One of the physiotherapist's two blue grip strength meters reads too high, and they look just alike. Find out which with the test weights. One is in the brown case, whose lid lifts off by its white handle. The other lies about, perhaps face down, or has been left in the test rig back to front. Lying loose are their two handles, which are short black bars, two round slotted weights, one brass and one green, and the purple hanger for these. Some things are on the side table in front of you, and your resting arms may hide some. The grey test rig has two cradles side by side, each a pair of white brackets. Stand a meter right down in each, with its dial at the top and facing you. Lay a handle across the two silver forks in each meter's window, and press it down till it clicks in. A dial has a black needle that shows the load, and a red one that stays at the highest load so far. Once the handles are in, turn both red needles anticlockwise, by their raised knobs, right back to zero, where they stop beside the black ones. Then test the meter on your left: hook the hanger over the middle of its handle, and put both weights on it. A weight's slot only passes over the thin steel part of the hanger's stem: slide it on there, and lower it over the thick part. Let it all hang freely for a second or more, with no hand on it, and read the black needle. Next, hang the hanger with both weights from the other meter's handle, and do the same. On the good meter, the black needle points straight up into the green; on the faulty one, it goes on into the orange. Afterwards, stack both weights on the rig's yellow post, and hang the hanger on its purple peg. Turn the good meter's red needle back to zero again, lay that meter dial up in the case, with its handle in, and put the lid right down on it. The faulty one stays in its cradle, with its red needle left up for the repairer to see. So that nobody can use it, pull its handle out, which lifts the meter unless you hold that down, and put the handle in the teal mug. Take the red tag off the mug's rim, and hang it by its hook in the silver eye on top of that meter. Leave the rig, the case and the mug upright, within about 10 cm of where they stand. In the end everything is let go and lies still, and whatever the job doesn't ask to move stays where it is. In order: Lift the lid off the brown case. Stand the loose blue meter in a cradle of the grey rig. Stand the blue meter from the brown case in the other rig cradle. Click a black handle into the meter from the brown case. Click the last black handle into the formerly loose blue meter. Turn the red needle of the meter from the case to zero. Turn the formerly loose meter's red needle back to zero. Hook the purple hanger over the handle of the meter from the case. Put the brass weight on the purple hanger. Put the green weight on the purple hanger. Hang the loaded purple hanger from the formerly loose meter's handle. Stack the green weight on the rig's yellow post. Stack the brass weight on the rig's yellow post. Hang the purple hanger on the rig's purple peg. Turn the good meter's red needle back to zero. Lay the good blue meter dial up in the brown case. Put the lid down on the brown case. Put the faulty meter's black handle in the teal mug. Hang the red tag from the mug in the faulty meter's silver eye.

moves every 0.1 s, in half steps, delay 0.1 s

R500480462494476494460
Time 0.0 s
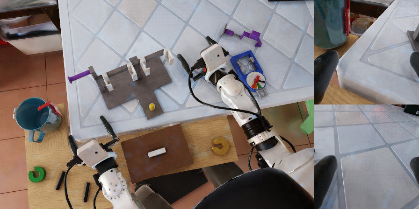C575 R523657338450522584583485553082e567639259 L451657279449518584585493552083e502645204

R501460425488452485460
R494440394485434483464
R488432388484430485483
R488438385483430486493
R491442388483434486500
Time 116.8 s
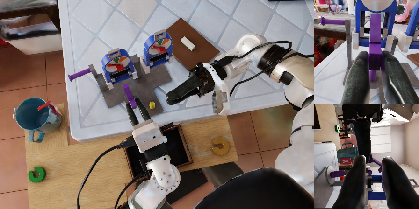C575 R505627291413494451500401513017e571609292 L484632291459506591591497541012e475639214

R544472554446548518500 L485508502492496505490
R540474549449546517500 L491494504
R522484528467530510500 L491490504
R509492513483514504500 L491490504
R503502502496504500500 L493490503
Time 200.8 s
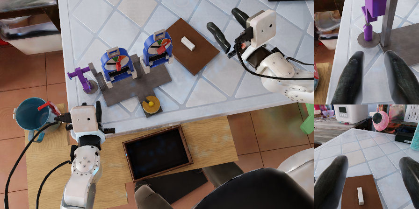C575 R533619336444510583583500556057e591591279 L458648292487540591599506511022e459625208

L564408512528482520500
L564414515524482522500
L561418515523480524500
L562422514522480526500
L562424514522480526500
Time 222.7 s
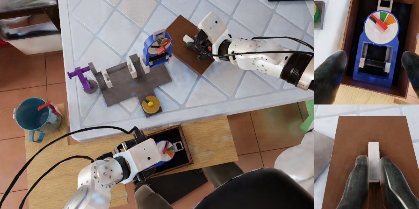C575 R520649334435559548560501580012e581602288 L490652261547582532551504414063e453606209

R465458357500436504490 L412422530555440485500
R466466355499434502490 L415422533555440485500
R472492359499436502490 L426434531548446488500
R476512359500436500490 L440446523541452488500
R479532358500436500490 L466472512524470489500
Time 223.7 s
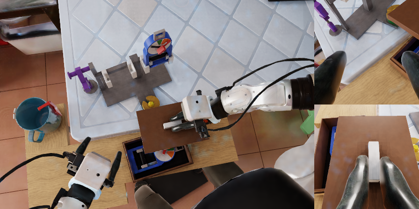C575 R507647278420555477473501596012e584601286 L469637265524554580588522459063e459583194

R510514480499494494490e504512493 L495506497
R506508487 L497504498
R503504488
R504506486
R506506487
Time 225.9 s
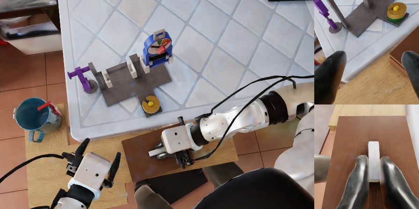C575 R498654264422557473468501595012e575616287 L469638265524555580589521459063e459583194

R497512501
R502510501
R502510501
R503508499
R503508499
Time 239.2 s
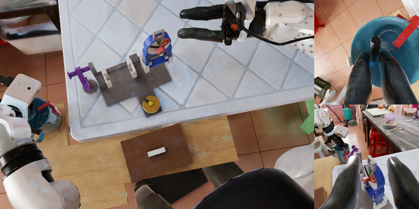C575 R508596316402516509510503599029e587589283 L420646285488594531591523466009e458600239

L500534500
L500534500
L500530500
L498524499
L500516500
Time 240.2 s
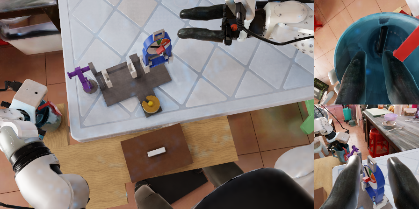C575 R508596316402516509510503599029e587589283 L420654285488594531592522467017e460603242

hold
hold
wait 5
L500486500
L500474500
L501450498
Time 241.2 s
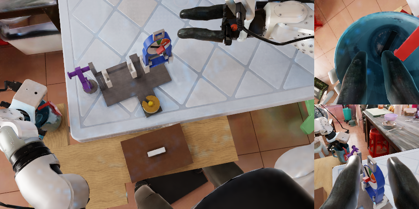C575 R508596316402516509510503599029e587589283 L419653285488594531592523467016e460603242

L505436503
L503426502
L504428500
L506452494525490494500
L510474492551478487500
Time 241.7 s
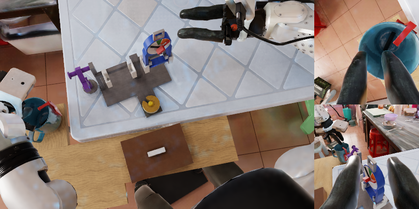C575 R508596316402516509510503599029e587589283 L419639286488594533592523468016e457597237

L522480500574472481528
L538470522584476480528
L530458519587474482516
L524442522592472483500
L519442515583470484500
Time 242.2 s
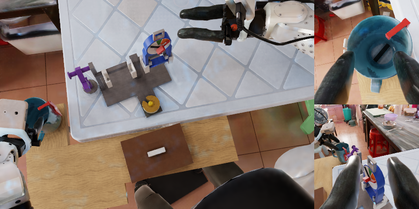C575 R508596316402516509510503599029e587589283 L423642281488572568598518499043e452606214

L516436512579470488500
L517454499544466495500
L521486485509464494500
L524490496482460495500
L523500505468454494500
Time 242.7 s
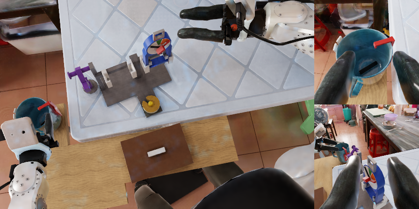C575 R508596316402516509510503599029e587589283 L428640281472550582596506529043e455615204

L527502517460450491500
L528514515454450490500
L514512504465466495500
L497514486479482499500
L490508482492492502500
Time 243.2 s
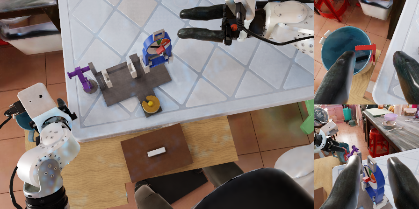C575 R508596316402516509510503599029e587589283 L434639287453568556583511555043e456617222

L497500493
L498498496
hold
hold
hold
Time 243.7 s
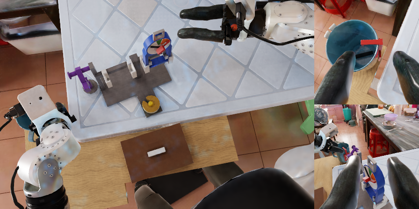C575 R508596316402516509510503599029e587589283 L433640285452569553582513556043e456618222

hold
hold
hold
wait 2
L487518513501498498500
L474534526504496498500
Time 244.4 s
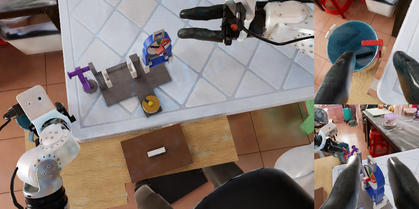C575 R508596316402516509510503599029e587589283 L433639286452569554582512556043e456618222

L471536524
L476526515
L485512509
L493504507
L497500505501498503460
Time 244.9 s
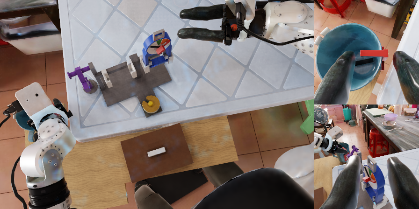C575 R508596316402516509510503599029e587589283 L429645289452569554581511558043e457618224

L498498503501500503460
L498498503501500503470
L497498501501500503470
L497498501502500501470
L502484504
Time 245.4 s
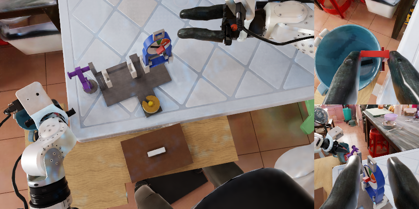C575 R508596316402516509510503599029e587589283 L429645289451569554581511558030e457618225

L507472507
L515462510
L520462513
L516476508
L511490505
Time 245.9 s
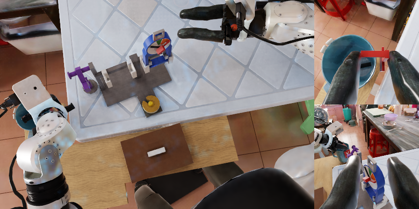C575 R508596316402516509510503599029e587589283 L430639291450568554580512559030e457616227

L504498500
L503498502
L503498502
L503498502
L503498502
hold
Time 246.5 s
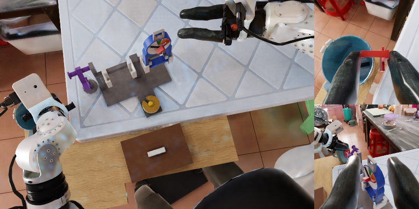C575 R508596316402516509510503599029e587590283 L431638291451568554580511558030e457616228

hold
hold
hold
R474512469504510505521 L528466494500526500490
R450526437508522510521 L555434485503554499490
R429530410514526516512 L573410478504574500490
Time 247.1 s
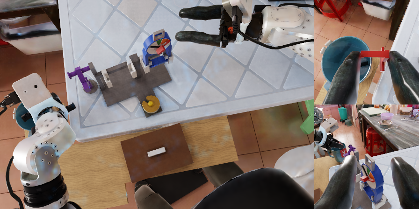C575 R506599315402516515516503599042e586592284 L433635291455568558585511552030e456614226

R425522405517528518500 L582410476504580498490
R426532403516528515500 L586412477502582497490
R430546405515530510500 L578414474501578498490e487418454
R433554405516530508500 L573422475501572498490e493418455
R434554406520530506500 L572434480499570497490
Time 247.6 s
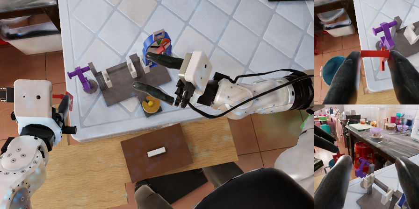C575 R489603295407499536536498593048e576609289 L450612286497564577599510495030e451600218

R462538438516520501500 L579462498496558495490
R488518471513510499500 L573472511498544499490
R502510497508504495500 L578486523497532498490
R498502492 L574488528497526498490
R499502490 L545498519497514498490e506486528
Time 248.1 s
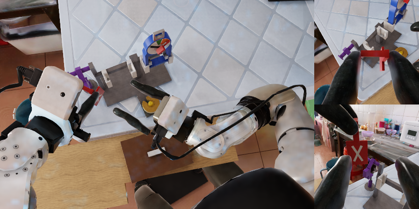C575 R482608286412494547548492587048e560622288 L469601287529562573589511456030e451590219

R499500490 L510504506e502488504
R499498490 L490508501497496498490
R500496493 L495506504
R500498496 L492504505
L493502503
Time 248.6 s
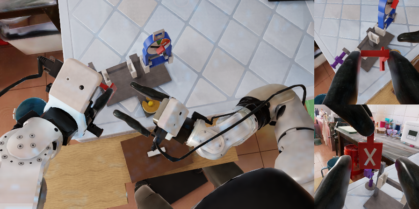C575 R482609285412494547547491588048e560622288 L473600289532564570587511451030e452589222

L496502502
L497502501
hold
hold
hold
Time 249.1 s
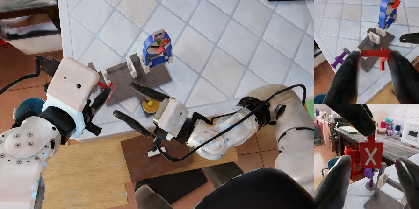C575 R482608285412494546547491588048e559622288 L473600289532563571587510452030e452589222

R488500504500502500500
R476500508498504499500
R465502518498506499500
R462506526498504496500
R469504526
R477500521
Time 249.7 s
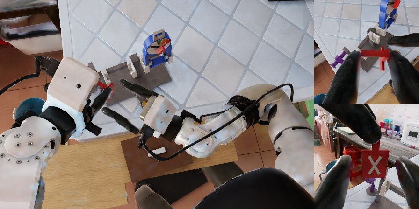C575 R477608287412494548548491587048e554622288 L473601289532563570587509452030e452589222

R487500513
R492498509
R496498507499502502460
R497496505499502502460
R498496503499502502464
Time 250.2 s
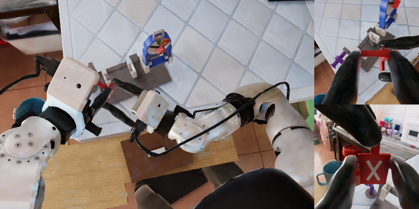C575 R474609289412495548548491587034e553622289 L473601289532563570587509452030e452589222

R498496503499502502468
R499496502499500502468
R501496503500500500468
hold
hold
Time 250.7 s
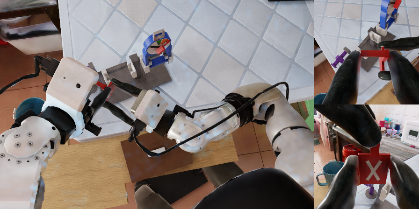C575 R474608289412495548548491587033e552622289 L472601289531563571587510452030e452589222

hold
hold
L500502500498500499514
L500502500498500499514
L500502500500500500511
R500506500
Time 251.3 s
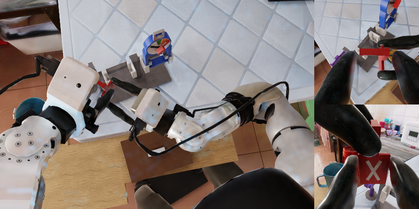C575 R474607289412494548548492587033e552621289 L473601289532564570587509452041e452589222

R500506500
R500506500 L500496500
R500506500 L500496500
R500506500 L492480483
R500504500 L485466464
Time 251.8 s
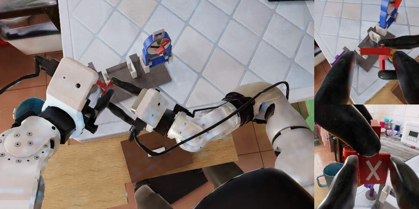C575 R474608289412494548548492587033e552621289 L472601289532563571587509452042e452588221

L481458452
L479460451
L487480468
L494498487
L498508499
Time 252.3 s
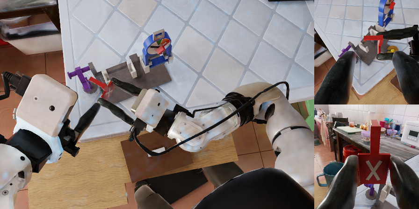C575 R474608289412495548548491587033e552621289 L469592280532562571587511452042e452584215

L497506501
L497506501
L497506501
L497504501
hold
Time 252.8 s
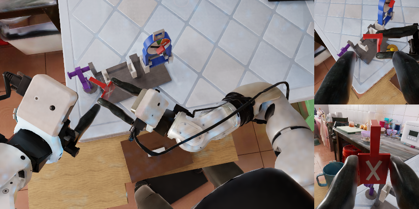C575 R474608289412495548548491587033e552621289 L469593280532563571587510452042e452584215

hold
hold
hold
R529500518499508521490
R558502535498514541490
R575498543498520551490
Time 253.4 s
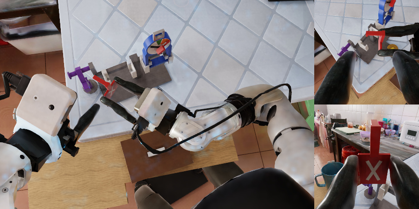C575 R477610291414492551552495585033e555623287 L468593280532563571587510452042e452584215

R573488535502522553490
R560496517499536535490
R550506503494550520490
R541516495487556501490
R541524495483558489490
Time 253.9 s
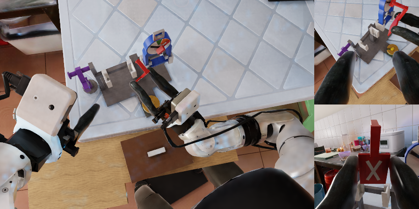C575 R491612298437474573573514567033e563632276 L468593280532563571587510452042e452584215

R542518515483542478490
R545510533482528469490e493512477
R548506554479516463490e507504493
R545500560476508463490
R527498539485502476490
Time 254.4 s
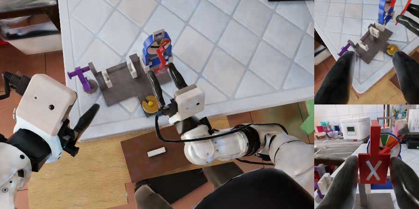C575 R500614305458495591591505542033e559636271 L468593280532563571587510452042e452584215

R510498514492498490490
hold
R497500493
R497500493
R497500493
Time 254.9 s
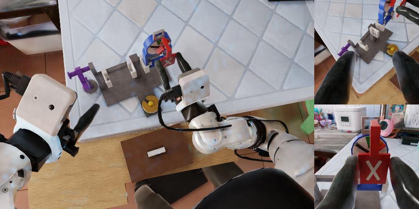C575 R503614308459502591591500541033e559635273 L468593280532563571587510452042e452584215

R496502495
R498502496
hold
hold
hold
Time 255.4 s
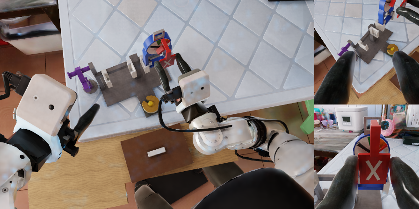C575 R503614308458502591591501542033e559635272 L468593280532563571587510452042e452584215

hold
R500502500
R498504499
R497504501
R499504502497502501490
R494504513492502497490
R490502522487500494490
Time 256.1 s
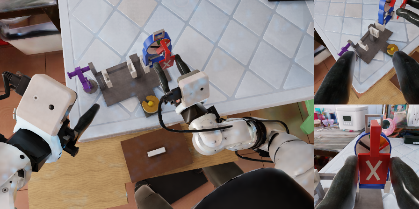C575 R502615308457503590590502543033e558636272 L468593280532563571587510452042e452584215

R490500527485500493490e460502500
R494500525487500491490e460502496
R496502517490502494490
R499502513497500493490
R498508506
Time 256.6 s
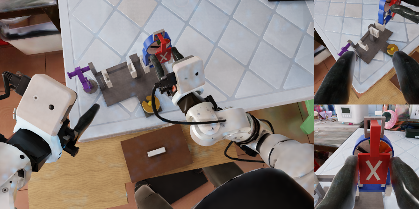C575 R501614311457512590590502543033e552636272 L468593280532563571587510452042e452584215

R498510503
R498512503
R499508502
R499504502e494504491
Re491504492
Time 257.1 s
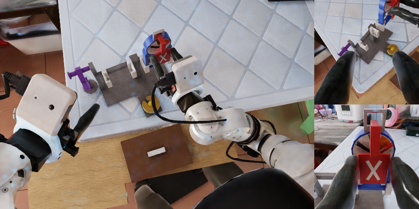C575 R501616312457513589590502543033e553636272 L468593280532563571587510452042e452584215

hold
hold
hold
hold
hold
